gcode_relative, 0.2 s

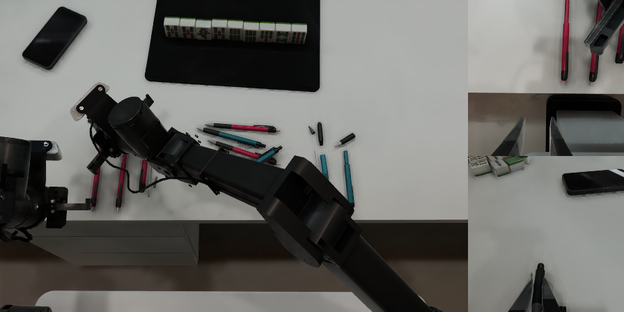R 385 255 43, 47 72 -51, 84 -55 -1, 9. L 205 298 106, 27 0 -96, 1 -100 0, 22. Camera 0 1 850, 37 0 -93, 0 -100 0

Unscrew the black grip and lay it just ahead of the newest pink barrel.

T1 G91 G1 X-0.1 Y0.1 Z-5.1 A0.1 B0.0 C-0.1 S0.0
T2 G91 G1 X-0.1 Y0.3 Z-0.3 A0.0 B0.0 C0.0 S23.3
